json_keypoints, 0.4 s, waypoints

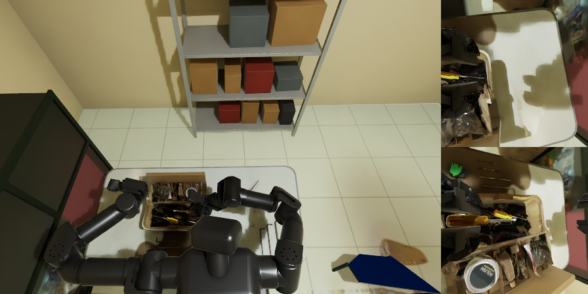R 327 160 162, 7 64 -77, 99 -11 -1, 22. L 340 413 234, 2 21 -98, 99 -16 -1, 32. Camera -112 -24 1392, 57 2 -82, 0 -100 -2
{"right": {"points": [319.1, 83.2, 253.7, 306.6, 162.2, 161.9, 347.9, 157.5, 161.7]}, "left": {"points": [337.1, 387.1, 351.4, 365.2, 408.8, 233.8, 314.0, 416.9, 234.5]}}

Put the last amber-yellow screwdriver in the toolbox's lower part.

{"right": {"points": [336.5, 109.4, 221.0, 325.5, 186.1, 128.7, 345.6, 186.3, 128.7]}, "left": {"points": [336.9, 387.2, 351.4, 365.5, 408.7, 233.9, 313.8, 416.9, 234.4]}}
